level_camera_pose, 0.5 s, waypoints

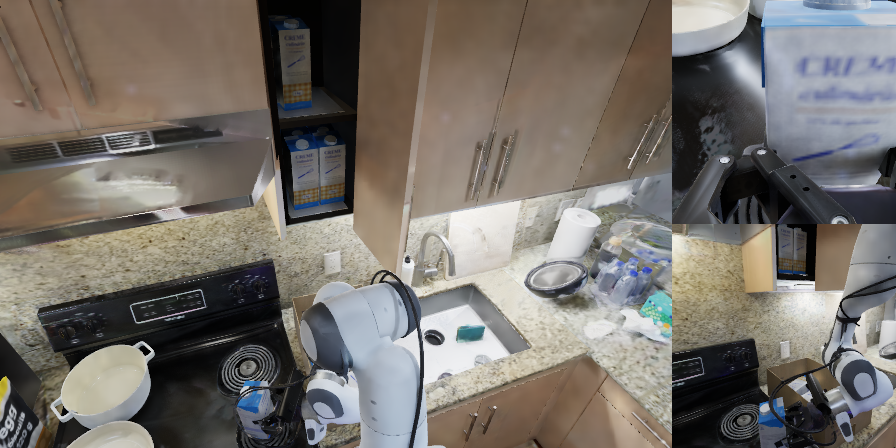R -233 1074 589, -89 41 18, 18 -4 98, 67. Camera 1198, 0 57 82, 100 1 0
R442769397411541518518496598067

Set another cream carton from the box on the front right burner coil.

R444771397411543519521500598027
